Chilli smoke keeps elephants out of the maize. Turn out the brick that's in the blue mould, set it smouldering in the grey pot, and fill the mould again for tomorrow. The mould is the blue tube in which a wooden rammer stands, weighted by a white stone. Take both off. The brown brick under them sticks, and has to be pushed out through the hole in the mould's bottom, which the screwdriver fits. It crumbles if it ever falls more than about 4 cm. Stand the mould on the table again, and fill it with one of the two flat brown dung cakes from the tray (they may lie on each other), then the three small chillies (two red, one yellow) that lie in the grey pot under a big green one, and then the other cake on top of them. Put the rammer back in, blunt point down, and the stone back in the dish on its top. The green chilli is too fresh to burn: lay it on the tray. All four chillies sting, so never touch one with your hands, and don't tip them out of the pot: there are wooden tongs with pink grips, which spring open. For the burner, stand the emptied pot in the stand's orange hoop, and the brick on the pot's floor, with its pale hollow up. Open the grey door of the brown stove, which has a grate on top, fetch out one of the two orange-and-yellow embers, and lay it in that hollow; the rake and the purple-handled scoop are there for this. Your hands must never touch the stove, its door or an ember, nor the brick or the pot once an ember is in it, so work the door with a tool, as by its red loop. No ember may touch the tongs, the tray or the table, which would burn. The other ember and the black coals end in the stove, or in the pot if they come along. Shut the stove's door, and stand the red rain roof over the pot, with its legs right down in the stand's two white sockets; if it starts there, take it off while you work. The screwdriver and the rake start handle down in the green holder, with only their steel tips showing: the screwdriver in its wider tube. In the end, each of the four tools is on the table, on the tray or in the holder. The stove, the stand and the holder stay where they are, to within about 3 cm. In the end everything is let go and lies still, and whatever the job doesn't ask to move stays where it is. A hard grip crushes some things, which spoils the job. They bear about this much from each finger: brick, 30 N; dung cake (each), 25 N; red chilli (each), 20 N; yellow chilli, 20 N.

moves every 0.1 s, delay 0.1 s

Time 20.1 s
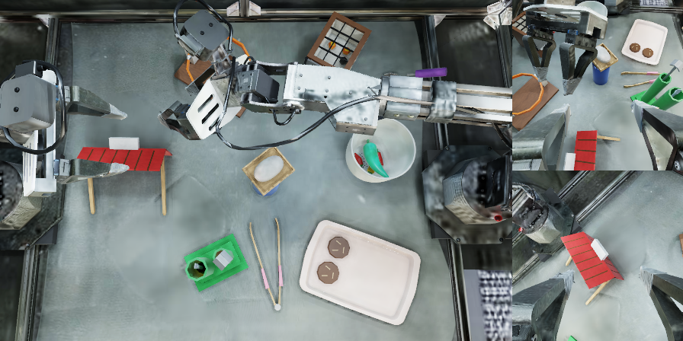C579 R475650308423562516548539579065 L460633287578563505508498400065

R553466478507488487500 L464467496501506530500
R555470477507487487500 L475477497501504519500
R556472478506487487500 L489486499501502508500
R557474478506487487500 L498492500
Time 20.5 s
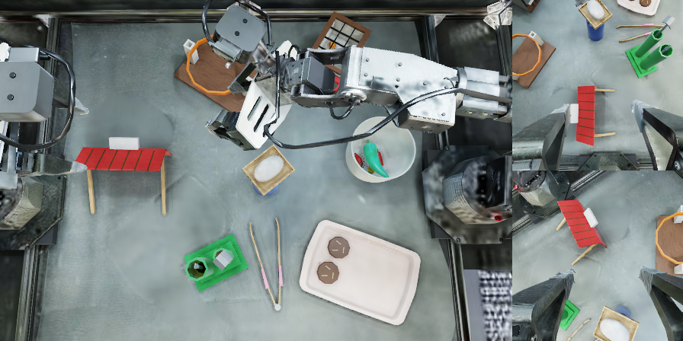C579 R497638301434574511539522589065 L450626286554584501503499400065

R558477479505487487500 L500493500
R559480478505485487500 L501494500
R560482479504485487500 L501494500
R560483479504485488500 L501496500
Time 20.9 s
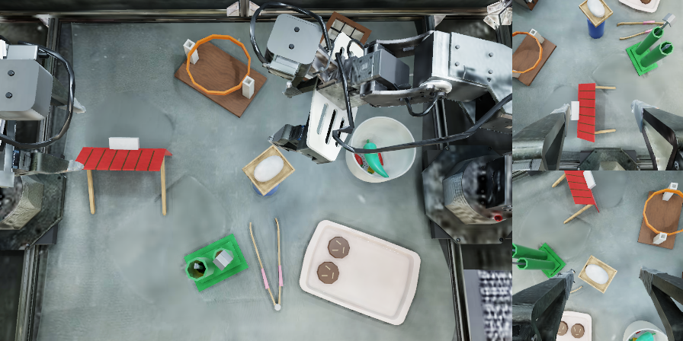C579 R515631295444582507528511595065 L450625286554584501503500400065

R560485480503485488500 L501497500
R561487481503484488500 L500499499
R561490482503484488500 L500500499
R561491482503484488500
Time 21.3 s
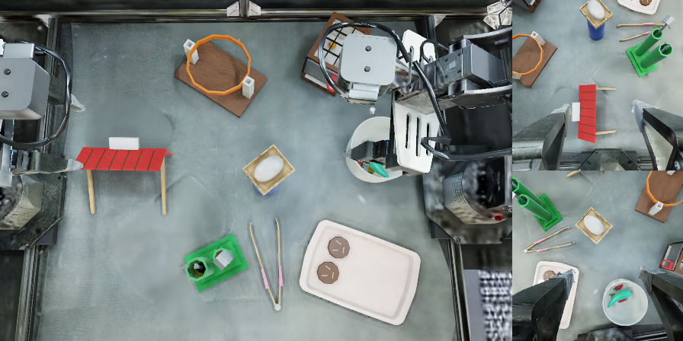C579 R540624289456590502509502600065 L450624286554584501502500400065

R560492483502484488500
R538496488501490492500
R515501494500495495500
R501504497500498497500
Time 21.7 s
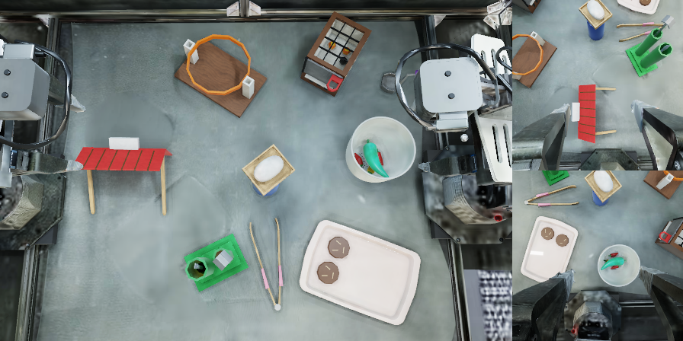C579 R555621286463593499496500600065 L450624286554584501502500400065

R498505498
R497504498
R497504499
R498503499
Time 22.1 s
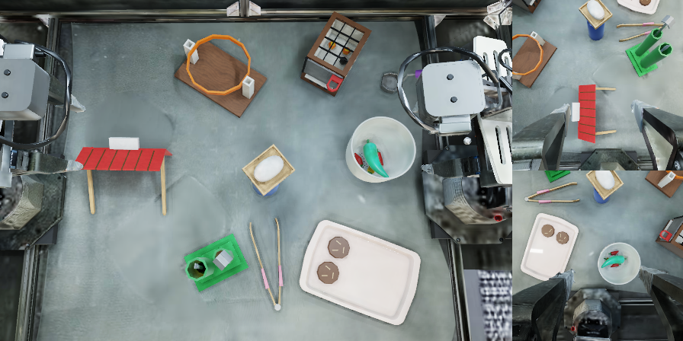C579 R556621285464593499495500600065 L450624286554584501502500400065

R498503500
R499502500
hold
hold
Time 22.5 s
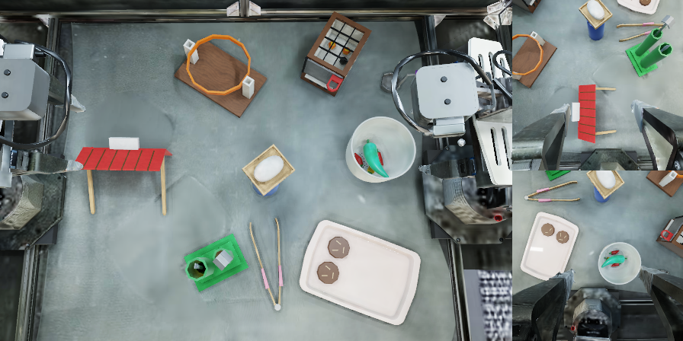C579 R555622285465594498495500600065 L450624286554584501502500400065

hold
L520516500499494503484
L540531500498488505484
L552543499497485508492
L554546499498484509500
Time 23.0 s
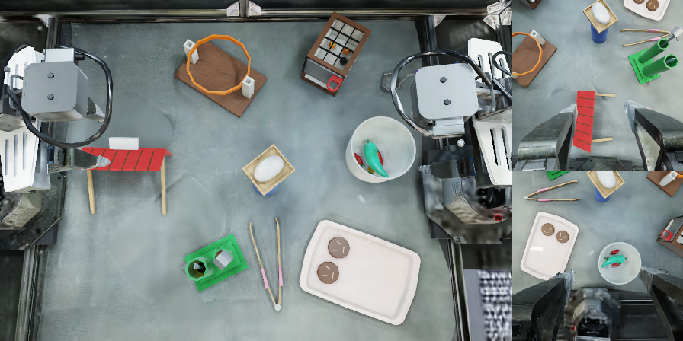C579 R555622285465594498495500600065 L462632286550587505514497401050

L554546501498483509500
L555541501498483507500
L556539501498483507500
L555537501498483506500
